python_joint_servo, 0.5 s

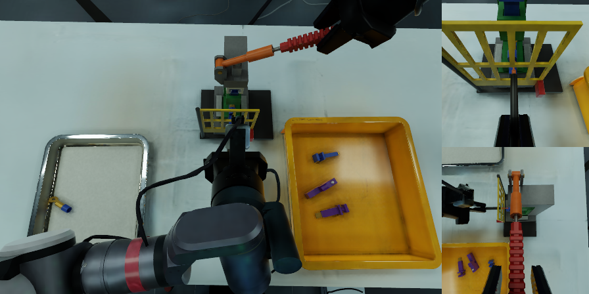R joints -105 -75 80 -96 63 -64 41, 402 -137 324, -1 41 -91, 100 1 0, 31. L joints -33 14 -68 -105 -35 88 11, 280 -17 104, 74 0 -68, 1 -100 1, 9. Camera 139 14 612, 29 0 -96, 1 -100 1
right.servo_j([-1.839, -1.314, 1.392, -1.667, 1.098, -1.116, 0.709])
right.gripper.move(0.031)
left.servo_j([-0.582, 0.237, -1.180, -1.840, -0.618, 1.545, 0.191])
left.gripper.move(0.009)

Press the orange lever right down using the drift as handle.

right.servo_j([-1.836, -1.310, 1.396, -1.665, 1.102, -1.112, 0.711])
right.gripper.move(0.032)
left.servo_j([-0.620, 0.250, -1.194, -1.828, -0.586, 1.555, 0.167])
left.gripper.move(0.000)
